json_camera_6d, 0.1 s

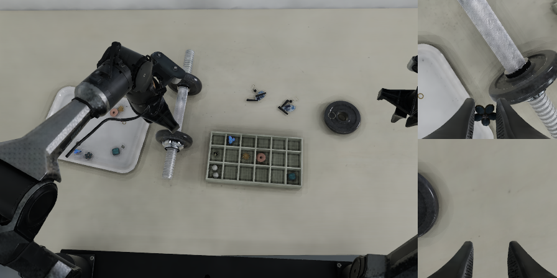R 441 -47 815, 2 33 94, 93 33 -14, 26. L -119 -55 792, 6 28 96, 71 66 -24, 16. Camera 855, -1 -36 -93
{"right": {"position": [0.441, -0.047, 0.815], "rotation": [0.355, -0.884, 0.306, 0.935, 0.327, -0.138], "gripper": 0.026}, "left": {"position": [-0.119, -0.055, 0.792], "rotation": [0.701, -0.695, 0.161, 0.711, 0.662, -0.236], "gripper": 0.016}}

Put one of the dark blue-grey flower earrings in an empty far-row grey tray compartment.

{"right": {"position": [0.441, -0.046, 0.815], "rotation": [0.355, -0.883, 0.307, 0.935, 0.328, -0.138], "gripper": 0.025}, "left": {"position": [-0.043, -0.047, 0.798], "rotation": [0.734, -0.667, 0.125, 0.674, 0.695, -0.250], "gripper": 0.011}}
